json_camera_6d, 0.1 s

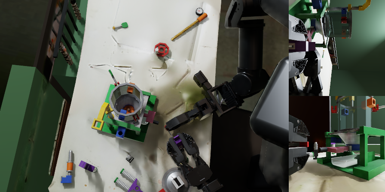R 85 105 1057, -90 43 -11, 2 29 96, 11. L 106 145 1026, -50 -83 24, 86 -48 14, 20. Camera 1105, 0 -30 -96
{"right": {"position": [0.085, 0.105, 1.057], "rotation": [-0.442, -0.857, 0.266, 0.017, 0.289, 0.957], "gripper": 0.011}, "left": {"position": [0.106, 0.145, 1.026], "rotation": [0.000, -0.281, -0.960, 0.865, -0.482, 0.141], "gripper": 0.020}}

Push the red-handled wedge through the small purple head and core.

{"right": {"position": [0.085, 0.105, 1.057], "rotation": [-0.442, -0.857, 0.267, 0.018, 0.289, 0.957], "gripper": 0.000}, "left": {"position": [0.108, 0.149, 1.024], "rotation": [-0.002, -0.283, -0.959, 0.863, -0.485, 0.142], "gripper": 0.006}}
